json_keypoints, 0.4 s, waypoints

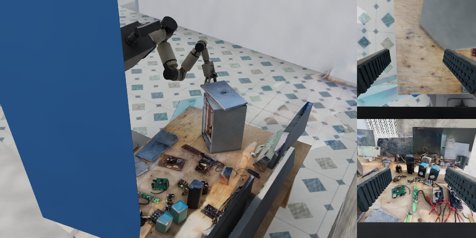R 278 -411 294, 94 18 -29, 19 -98 1, 76. L 375 447 274, 33 -1 -94, 1 -100 2, 76. Camera 1230 -1235 1304, -46 68 -56, 83 56 0
{"right": {"points": [165.4, -432.7, 329.0, 269.0, -364.1, 293.6, 287.4, -457.9, 294.9]}, "left": {"points": [336.0, 448.5, 387.3, 375.6, 399.0, 274.7, 375.0, 494.6, 273.1]}}

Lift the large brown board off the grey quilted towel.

{"right": {"points": [182.4, -337.6, 247.7, 249.1, -235.6, 204.9, 301.0, -315.8, 201.3]}}
